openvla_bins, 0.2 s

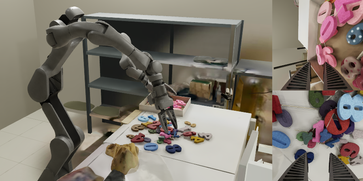R 185 202 1653, 30 95 0, 76 -24 61, 60. L 256 37 2153, 85 52 2, -49 78 38, 37. Camera 832, 0 -94 -34

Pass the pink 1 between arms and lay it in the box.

129 132 128 127 126 128 127 128 128 128 128 128 128 81
